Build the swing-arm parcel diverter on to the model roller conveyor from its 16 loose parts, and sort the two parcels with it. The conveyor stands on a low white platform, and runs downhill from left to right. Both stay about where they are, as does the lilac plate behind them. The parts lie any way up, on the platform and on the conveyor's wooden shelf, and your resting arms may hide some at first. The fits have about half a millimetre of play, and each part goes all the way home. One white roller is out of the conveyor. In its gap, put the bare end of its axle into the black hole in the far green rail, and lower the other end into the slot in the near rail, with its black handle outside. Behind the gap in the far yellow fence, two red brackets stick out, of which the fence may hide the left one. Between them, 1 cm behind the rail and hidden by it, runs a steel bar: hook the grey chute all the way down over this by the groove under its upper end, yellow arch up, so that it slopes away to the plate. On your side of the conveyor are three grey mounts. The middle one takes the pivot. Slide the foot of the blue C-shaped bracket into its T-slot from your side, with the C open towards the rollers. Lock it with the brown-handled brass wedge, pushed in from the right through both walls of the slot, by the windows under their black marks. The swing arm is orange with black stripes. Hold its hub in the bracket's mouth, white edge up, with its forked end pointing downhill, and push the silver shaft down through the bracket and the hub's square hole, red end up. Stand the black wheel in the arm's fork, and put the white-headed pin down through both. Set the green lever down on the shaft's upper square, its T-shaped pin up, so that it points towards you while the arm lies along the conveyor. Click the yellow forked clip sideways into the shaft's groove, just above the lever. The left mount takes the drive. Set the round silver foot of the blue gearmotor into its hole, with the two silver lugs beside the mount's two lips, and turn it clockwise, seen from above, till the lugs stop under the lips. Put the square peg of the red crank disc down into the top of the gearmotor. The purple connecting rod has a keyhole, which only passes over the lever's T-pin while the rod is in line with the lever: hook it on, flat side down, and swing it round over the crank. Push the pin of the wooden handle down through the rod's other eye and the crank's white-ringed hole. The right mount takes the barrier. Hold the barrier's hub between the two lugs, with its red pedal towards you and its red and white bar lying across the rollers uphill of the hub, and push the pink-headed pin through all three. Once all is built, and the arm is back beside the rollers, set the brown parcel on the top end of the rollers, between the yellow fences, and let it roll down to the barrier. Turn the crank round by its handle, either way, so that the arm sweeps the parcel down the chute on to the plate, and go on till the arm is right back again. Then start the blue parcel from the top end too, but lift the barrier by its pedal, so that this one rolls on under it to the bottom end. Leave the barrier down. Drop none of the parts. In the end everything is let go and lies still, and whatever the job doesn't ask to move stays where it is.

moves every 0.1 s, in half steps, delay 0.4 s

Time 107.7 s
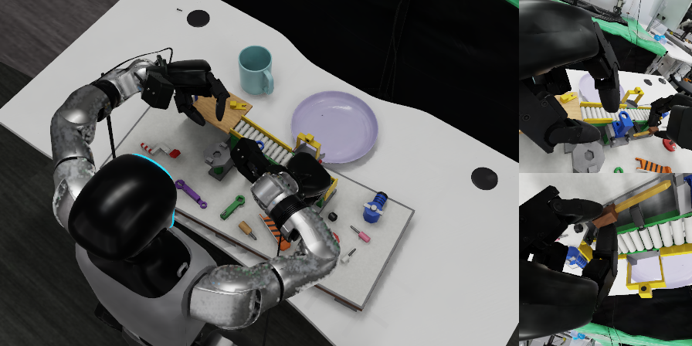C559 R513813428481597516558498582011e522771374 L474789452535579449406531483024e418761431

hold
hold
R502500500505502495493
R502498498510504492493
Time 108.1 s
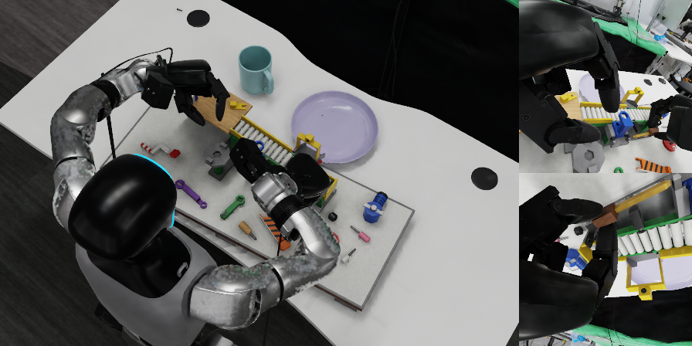C559 R513814428480597516558499581011e522771374 L474789452535579449406531483024e418761431

R500498498513506488493
R500496500515506489493
R502496500515506487493
R504494499515506487493
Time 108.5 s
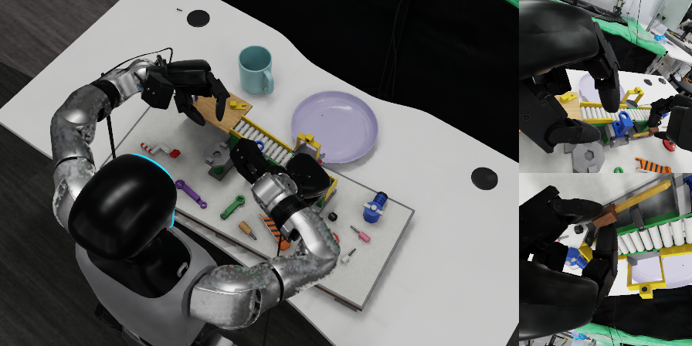C559 R514814428483597518559495580011e521772374 L474789452535579449406531483024e418761431

R500494502510502492493e498506498
R498496502505500495493e502496502
R492504500
R492510498
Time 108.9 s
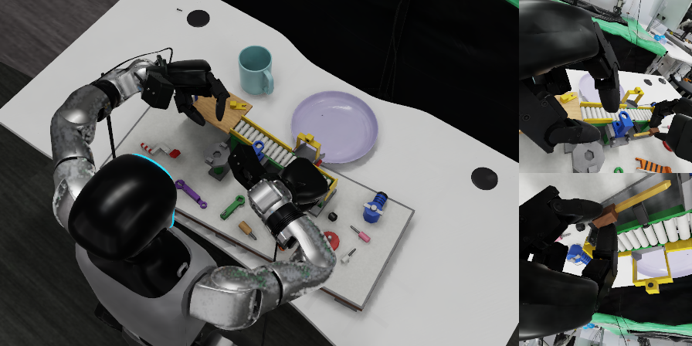C559 R514814427490596527562485577011e520776372 L474789452535579449406531483024e418761431

R491508502
R489508504
R491506502
R496504499
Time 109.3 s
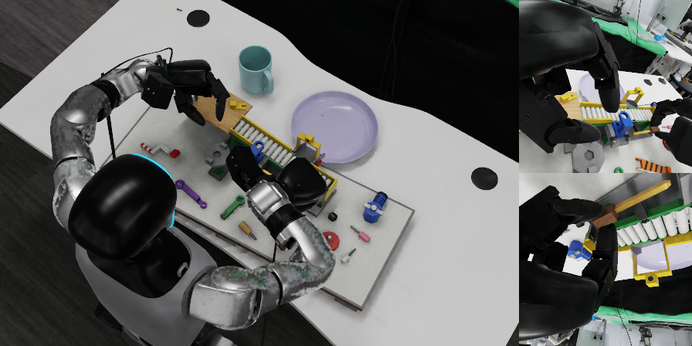C559 R514813428493595529562481577011e520776372 L474789452535579449406531483024e418761431

R496502499
R496502499
R496502499
R496502499
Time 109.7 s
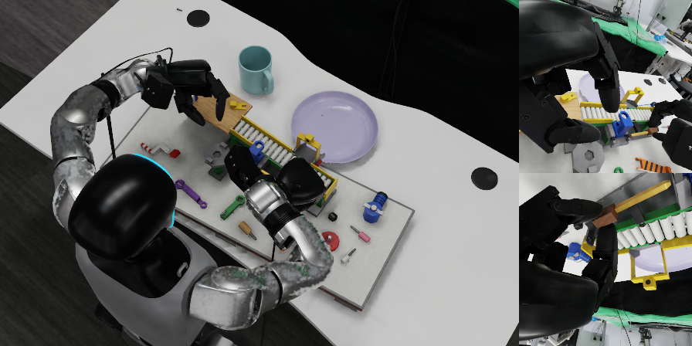C559 R513814428493596529562482577011e519777373 L474789452535579449406531483024e418761431

R496502499
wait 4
R500500500495500495493
R500500500490502490493
R504500499492502490493
R504498501497502495493
hold
hold
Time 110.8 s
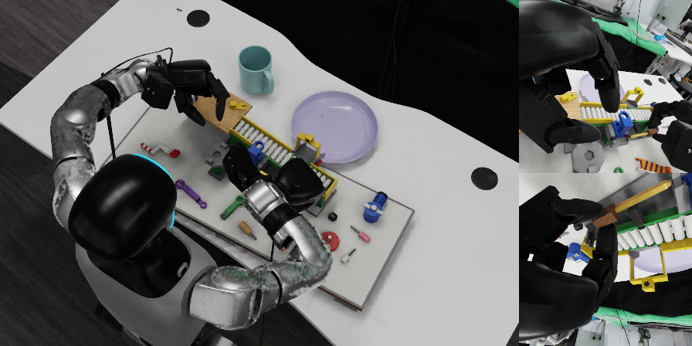C559 R512814428495596526560482578011e519777373 L474789452535579449406531483024e418761431

hold
hold
hold
hold
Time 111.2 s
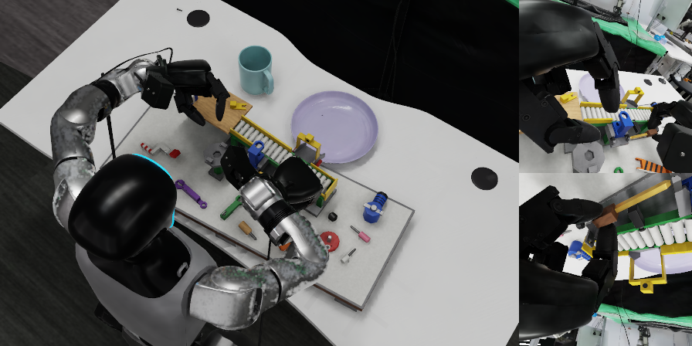C559 R512815428497597525560482578011e518777375 L474789452535579449406531483024e418761431

hold
hold
R498500500
R498500500498500500493
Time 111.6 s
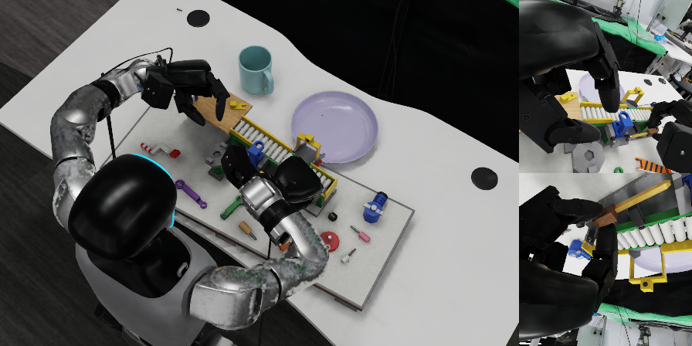C559 R513814428497597525561482577011e518777375 L474789452535579449406531483024e418761431

R498500500
R496502501
R496502501
R495502503e500488510
R493500505e499486512
R489502506
R487504503
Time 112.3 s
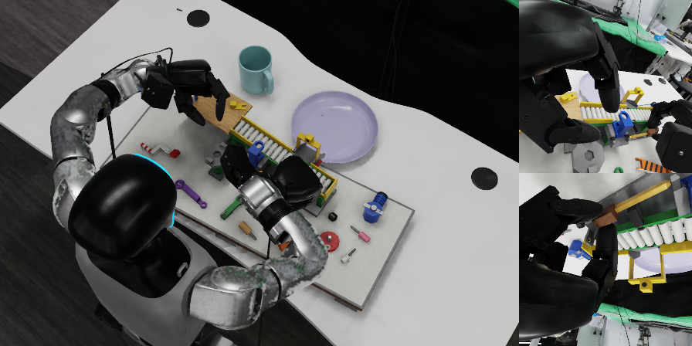C559 R512814428498597524561482577011e517776375 L474789452535579449406531483024e418761431

R491502502
R493502503
R493502503
R493502503
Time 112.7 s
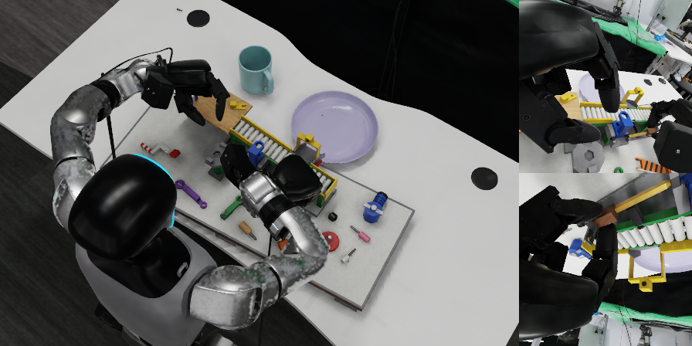C559 R513814429499597524561482577011e517775376 L474789452535579449406531483024e418761431

R493500503
hold
hold
R495500503
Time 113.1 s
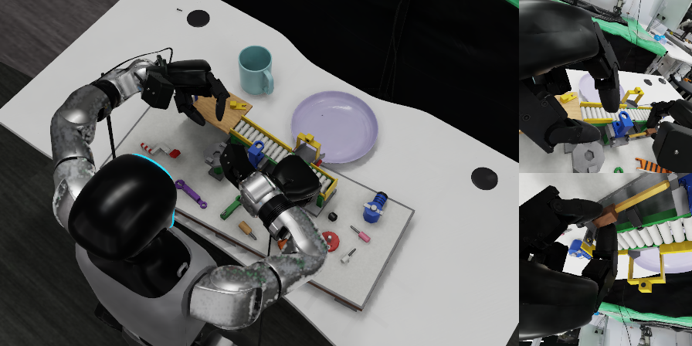C559 R512814429498597524561482577011e517775377 L474789452535579449406531483024e418761431

R488500508
R485500511
R490500510
R492502509
R492500511
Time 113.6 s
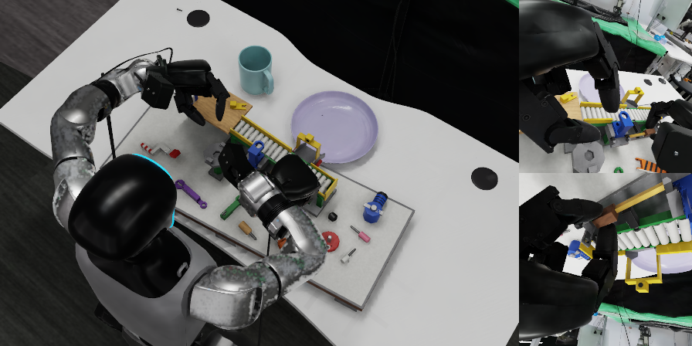C559 R510814430498597524561482578011e516775378 L474789452535579449406531483024e418761431

R492500511498502498493e488488518
R492500511e488486518
R488502508
R492502511
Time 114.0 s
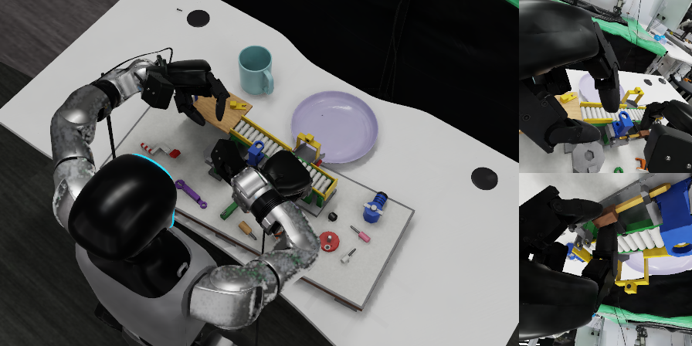C559 R507815432497597524560483578011e514775380 L474789452535579449406531483024e418761431

R494500507
R496500507
R494500507
R494500507
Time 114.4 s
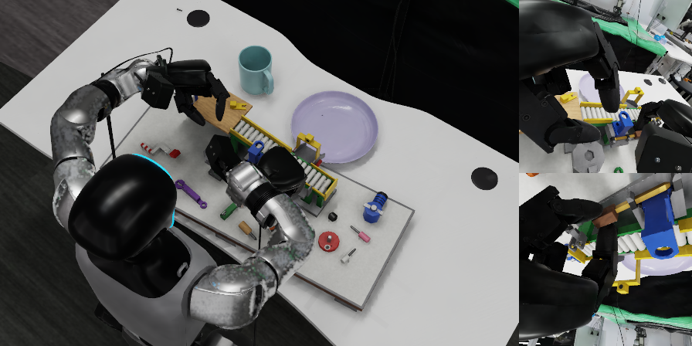C559 R505814434497597523561483578011e512773382 L474789452535579449406531483024e418761431

R492500507
R492500509
R492500509e489488512
R495498505e494488509
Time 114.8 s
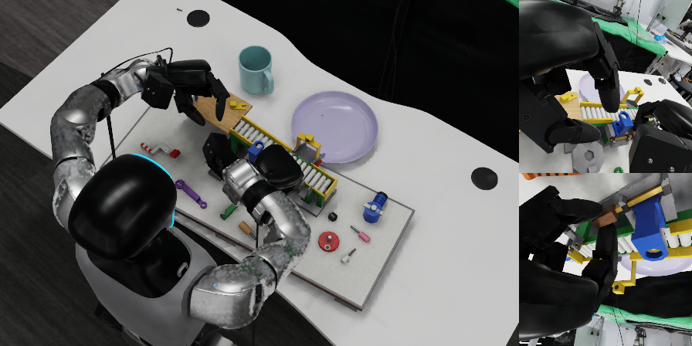C559 R503815435497597523561483577011e510773384 L474789452535579449406531483024e418761431

hold
hold
hold
hold
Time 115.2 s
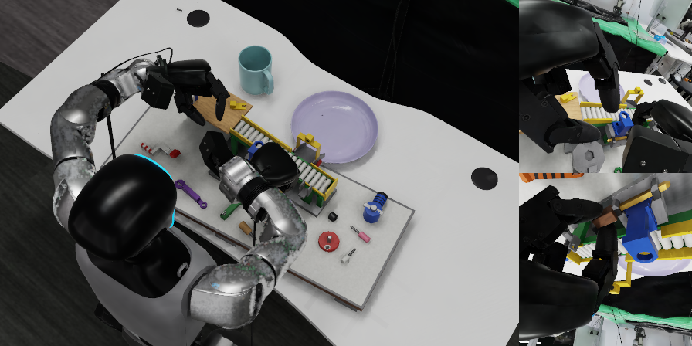C559 R502815436498597523561483578011e509773385 L474789452535579449406531483024e418761431

hold
hold
hold
R500500502500500500516
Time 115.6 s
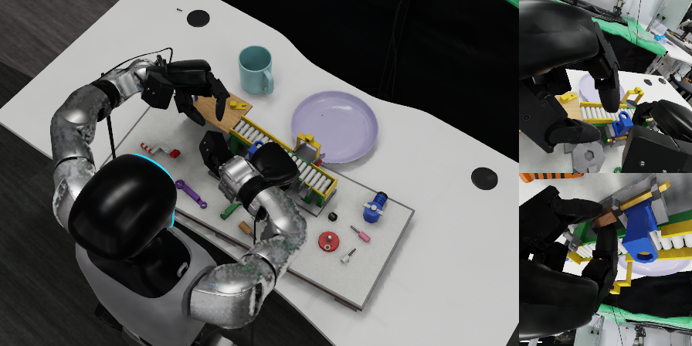C559 R502815436498597523561483577011e509772385 L474789452535579449406531483024e418761431

R500500502500500500516
R500500502500500500513
R507504495496502497508
R511504494496502497507
R507504495496502497506
R503504496498500500505
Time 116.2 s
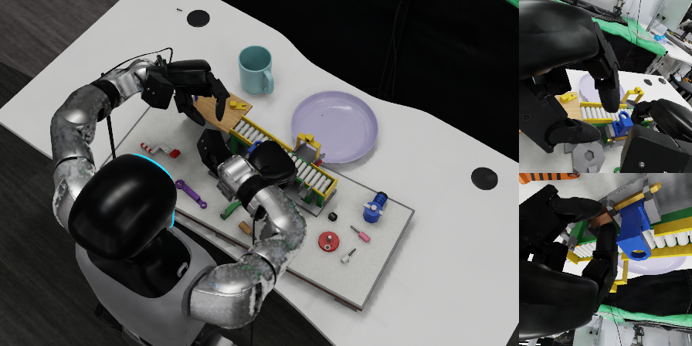C559 R500814437497597525560482578014e508772385 L474789452535579449406531483024e418761431

R502502498498500500505
R501494496500500500505
R499484496500500500505
R497466493
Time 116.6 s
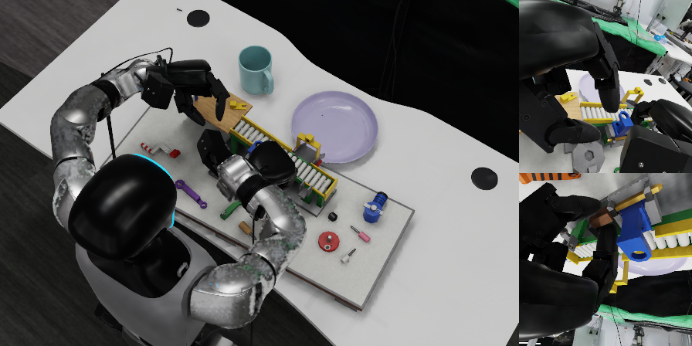C559 R501814437498597524561483578017e508772386 L474789452535579449406531483024e418761431

R498454489
R507454487495488493505
R515460487491476484505
R536476483487468475509
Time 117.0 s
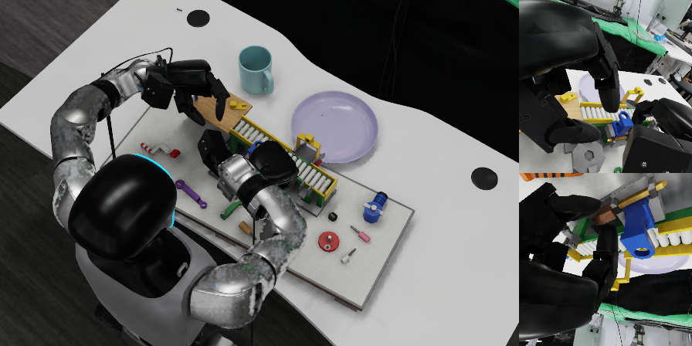C559 R502812436499597523561482578018e509771385 L474789452535579449406531483024e418761431

R549490480485464474509e545418489
R564502479487466477513e545420481
R566514477486468481511
R551520480487476485509
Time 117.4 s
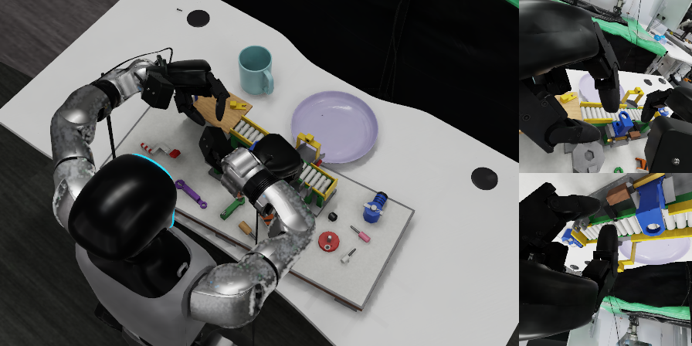C559 R506805434505598519551481584019e514765384 L474789452535579449406531483024e418761431

R557516483491478484512
R564514485491476484511
R572510487494478482509
R570514488492476482512
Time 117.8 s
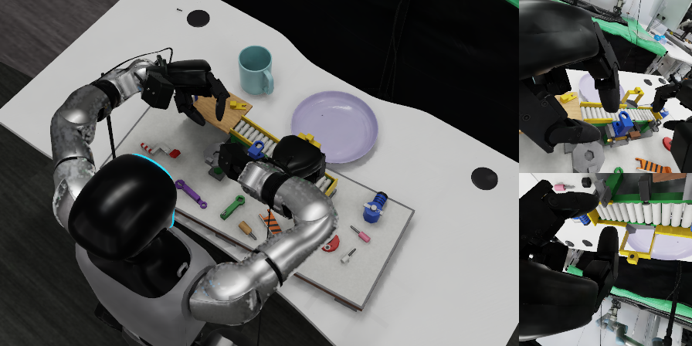C559 R517804431515598514534481592025e520754381 L474789452535579449406531483024e418761431

R574516487492476482510
R578512488492478480509
R580516488492478480511
R582518489492476478510
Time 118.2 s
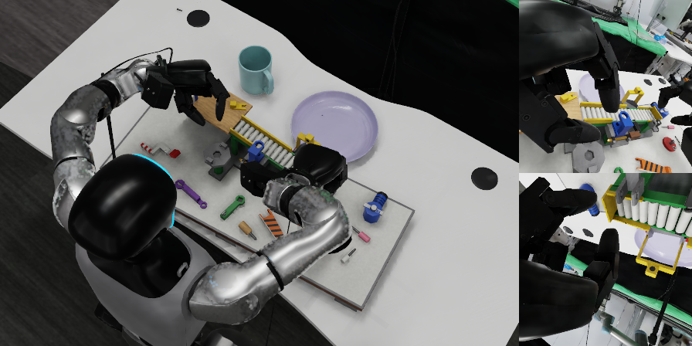C559 R528808427522597511517485597032e525749376 L474789452535579449406531483024e418761431

R574516489494480480509
R564522487492480480509
R555522489492482482508
R551520492494484482507e507532487
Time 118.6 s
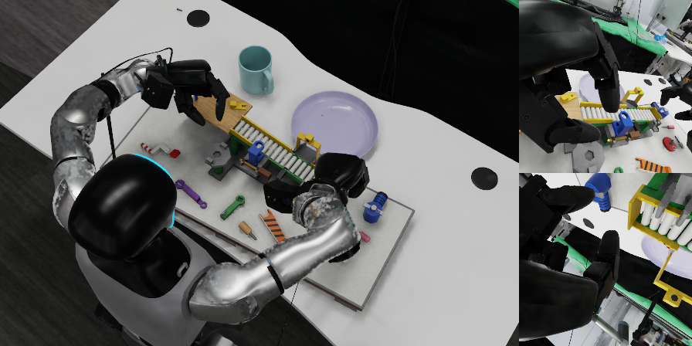C559 R541811425531594510501489599038e527750373 L474789452535579449406531483024e418761431

R539512498497488485506e507528485
R530508502499490487505
R525502505501492488505
R522506503500494490505
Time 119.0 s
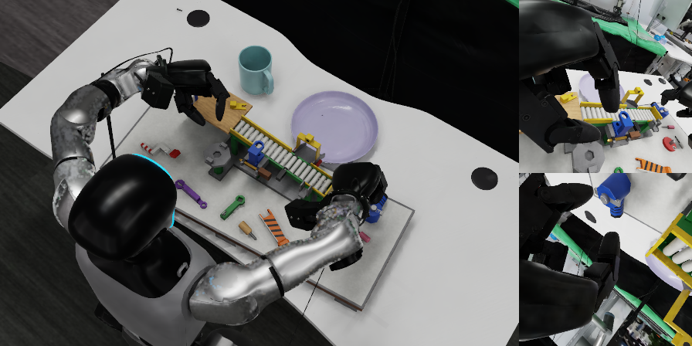C559 R550817422539592509487495599042e528753371 L474789452535579449406531483024e418761431

R518508502500494490505
R520508500498494489500
R521508498498494489500
R521508498498494491500e499520494
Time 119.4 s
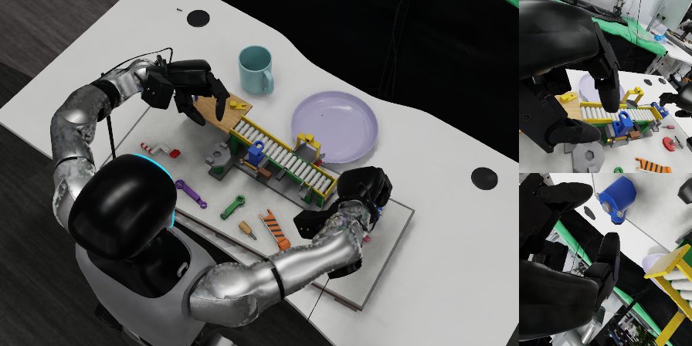C559 R552819422543590510481498598043e528757370 L474789452535579449406531483024e418761431

R519502498499498494500e502516490
R516494501
R516488503505504495500
R516492501503504496500
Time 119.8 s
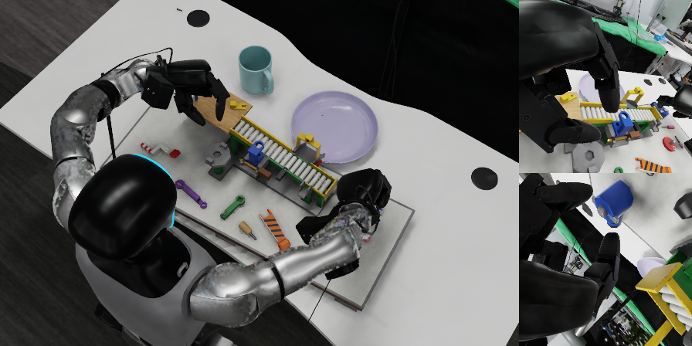C559 R553823421546588511474501597043e528760371 L474789452535579449406531483024e418761431

R516492499503506496500
R515494499
R508496500
R508496500
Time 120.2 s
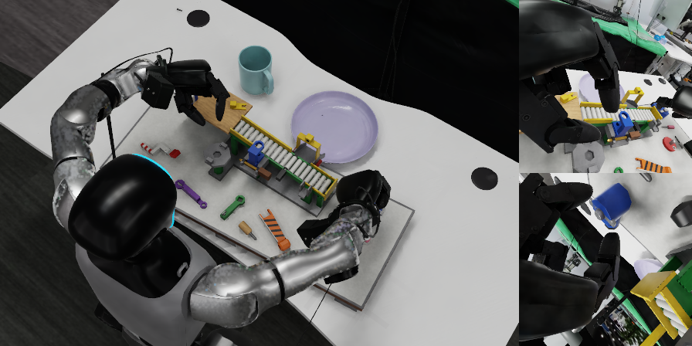C559 R553823422547588512473502596043e528762370 L474789452535579449406531483024e418761431

R506498499
R504498499
hold
hold
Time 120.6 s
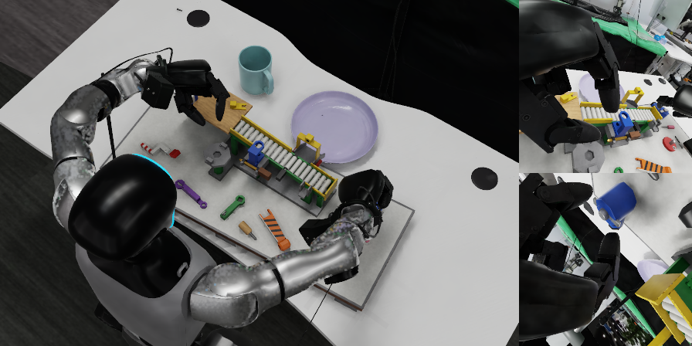C559 R555822422548587512474501597043e528762370 L474789452535579449406531483024e418761431

hold
hold
R496512499
R494520499500502502500
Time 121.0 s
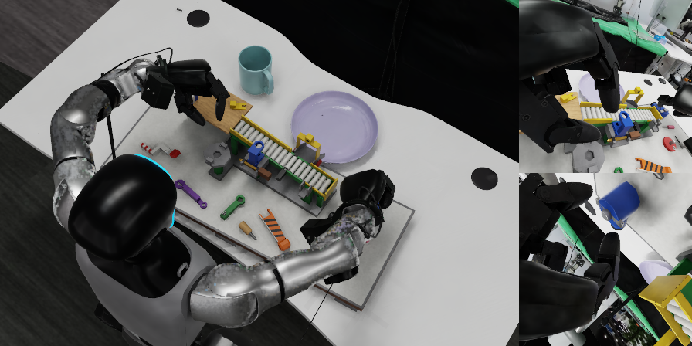C559 R555822422548587511475501597043e528762370 L474789452535579449406531483024e418761431

R496518501
R499512504
R504512503
R504514503
R505512503
R505512505
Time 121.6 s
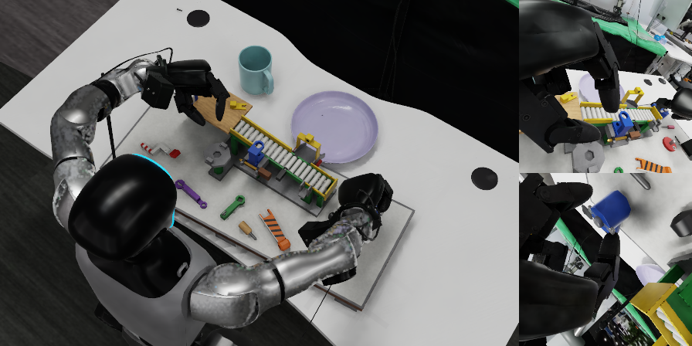C559 R554825421548587510476502597043e527764370 L474789452535579449406531483024e418761431

R504508503
R502504502500500498493
R502502502500500500493
R502502502500500500460
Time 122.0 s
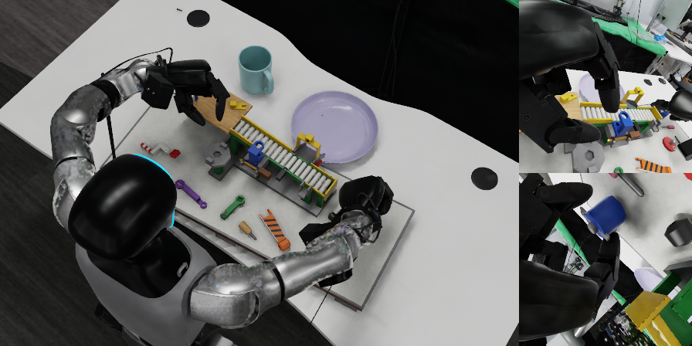C559 R555828421548587510476501597043e526767371 L474789452535579449406531483024e418761431

R500502502500500500460
R498502500498500500473
R498502500498500500473
R498502500498500500473
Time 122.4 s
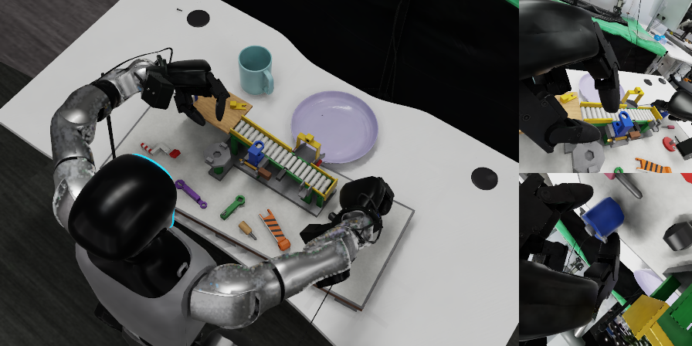C559 R556829422548587511477501597037e525768371 L474789452535579449406531483024e418761431

hold
hold
hold
hold
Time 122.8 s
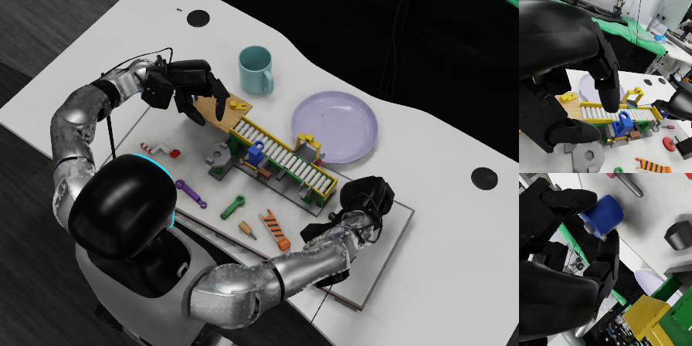C559 R556829422548587511477501597031e525769371 L474789452535579449406531483024e418761431

R498492500 L498496498487492495500
R498484500 L496492497473484490500
R500466500 L491482494464480486500
R506448501 L489474494460480485500
R495438503503492513490 L486466491458480485500
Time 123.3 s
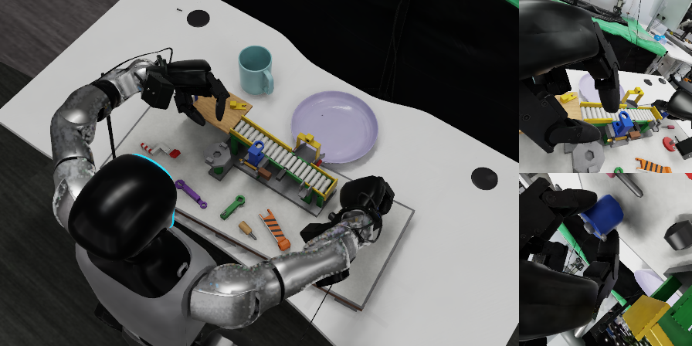C559 R555829422548587509477502597031e525767371 L474789452535578448407531482024e417761431

R483438503502484529490 L486462487458482487500
R469434502500480537490 L485464485461484490500
R456432503500480537490 L489468483463486490500
R454438507502482531490 L491474486469488491500
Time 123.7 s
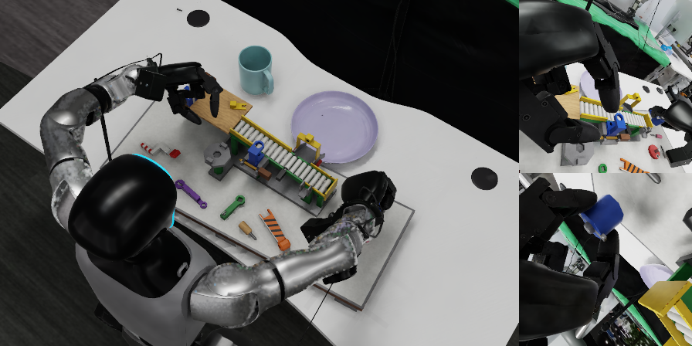C559 R556821422546588510477501597031e528760369 L471785451548562438412531463024e412760430

R449440508502484529490 L491476486471490492504
R447434509504486529490 L489478485471490494500
R443428510506486532490 L489478485471490494500
R459450510505490524490 L494484491480494496500
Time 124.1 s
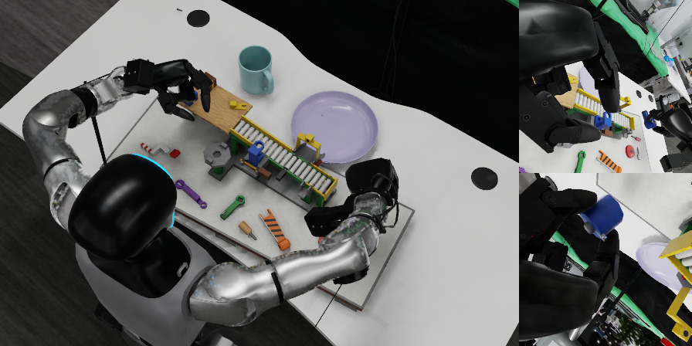C559 R551809421527596513467497594031e531751365 L469779449557545431418526449024e406757427

R455454511505490524490 L496486489480496496500
R447446511505490526490 L495486487476494497500
R436432513506486530490 L491484484470492496500
R453452511506490522490 L494490489480494498500
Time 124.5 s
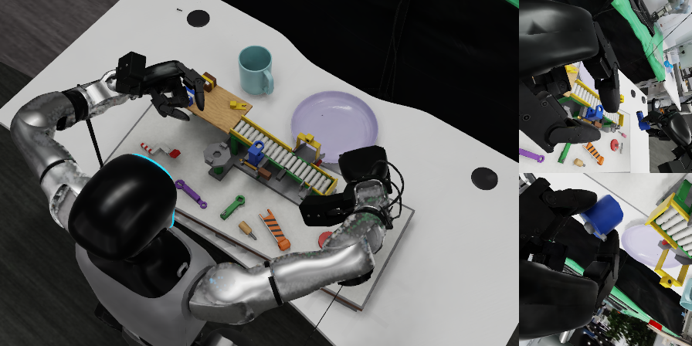C559 R543800421510599514461491592031e531745362 L467776446562532428422520441024e402755425

R448456512506490522490 L495490487478496497505
R438452512507488526490 L495490485476494497505
R428444513508486530490 L493490484472494496500
R422448512508486532490 L496494481468494497506
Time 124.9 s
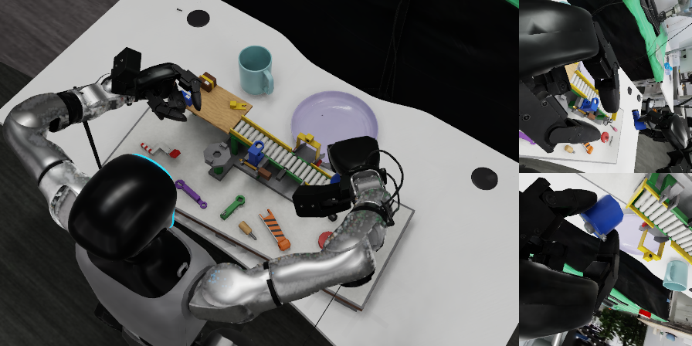C559 R535792422496599513457487589031e531741360 L466773444565521427424513436024e400753423

R418452511507486534490 L496496479466494497506
R426460511508486532490 L498498479468496497505
R424464511507484534490 L501504478466496497506
R417468513506482538490 L503508476462496498506
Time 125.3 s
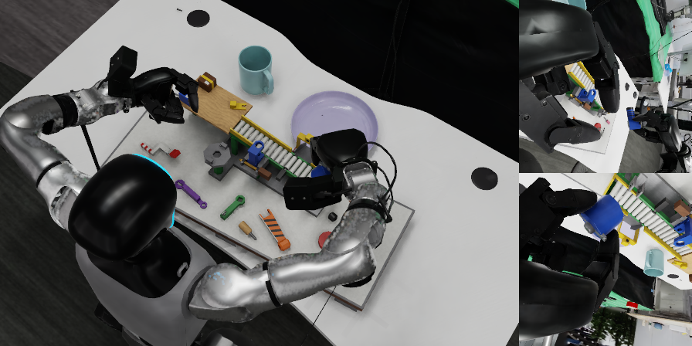C559 R525787422481597512454480587031e531739360 L465771442568509427427504432024e398751422

R432474510506486532490 L502510480469498500506
R435478509507486534490 L505514477467498499507
R430482510508484539490 L508520473462498498506
R427484509509480547490 L515528468454498496507
